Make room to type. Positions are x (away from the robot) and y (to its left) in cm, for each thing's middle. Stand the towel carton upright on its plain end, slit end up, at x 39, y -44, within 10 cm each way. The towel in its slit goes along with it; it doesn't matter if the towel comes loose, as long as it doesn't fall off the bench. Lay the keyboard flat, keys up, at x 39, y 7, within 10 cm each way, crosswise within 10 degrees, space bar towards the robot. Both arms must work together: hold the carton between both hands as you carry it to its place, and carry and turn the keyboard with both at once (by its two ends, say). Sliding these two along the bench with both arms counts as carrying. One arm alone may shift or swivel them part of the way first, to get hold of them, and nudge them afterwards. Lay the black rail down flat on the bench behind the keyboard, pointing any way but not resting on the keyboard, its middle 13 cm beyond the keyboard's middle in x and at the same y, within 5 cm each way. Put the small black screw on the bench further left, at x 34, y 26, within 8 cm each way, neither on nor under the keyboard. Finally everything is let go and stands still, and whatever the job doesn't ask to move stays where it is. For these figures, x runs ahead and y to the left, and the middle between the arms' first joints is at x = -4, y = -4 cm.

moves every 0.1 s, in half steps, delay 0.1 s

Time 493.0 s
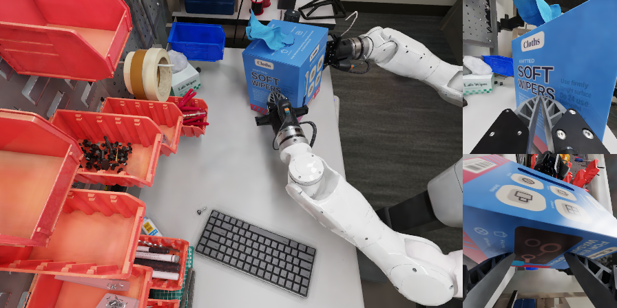C563 R557650416405495470506400495079e694660394 L531650380485514598597485517000e602652256

R498526484e512480517 L524524516502506498500
R503516492e519468528 L519514506502506498500
R508510495 L514504499502506498500
R510508501 L507502493
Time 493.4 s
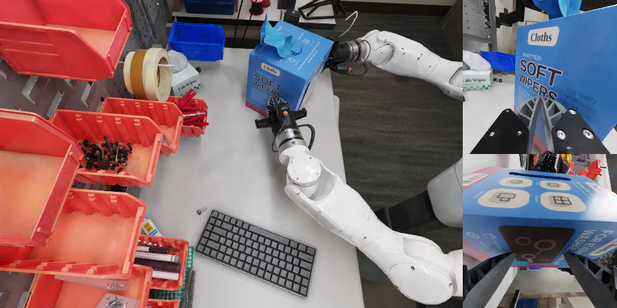C563 R557653416405495469507400495079e696657397 L532654380486514598597484516000e603652257

R506508501e512476517 L504502496
R506506503e514470523 L499502494
R507508505 L497500490
R507508509 L493500487
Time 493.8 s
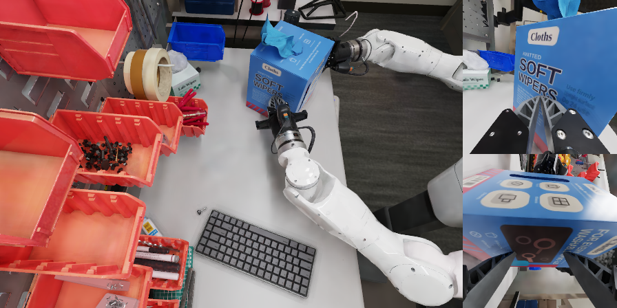C563 R558654417405496468506400495079e697653400 L532654378488514598598484514000e603652256

R507502511 L491500487
R507502511e510472519 L491500489
R505502508e510474519 L495500492
R502510500
